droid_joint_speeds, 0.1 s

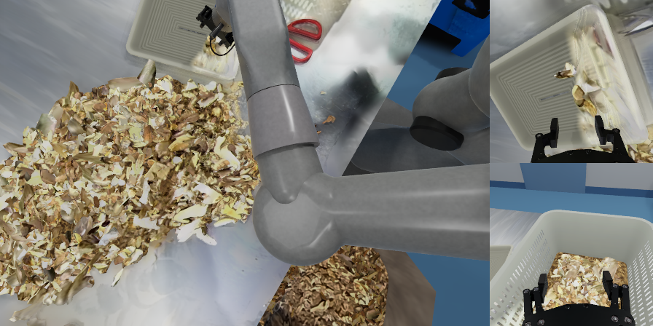R joints -6 12 34 -125 1 48 49, 459 -337 312, 93 25 -29, 26 -97 1, 71. L joints -58 27 74 -79 21 39 -60, 534 103 84, 37 -8 -93, -92 12 -38, 48. Camera 298 376 768, 4 -7 -100, -86 -50 1

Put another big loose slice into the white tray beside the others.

[0.00, 0.00, 0.00, 0.00, 0.00, 0.00, 0.00, 0.00, -0.08, 0.30, 0.18, -0.26, -0.14, 0.11, 0.14, 0.31]
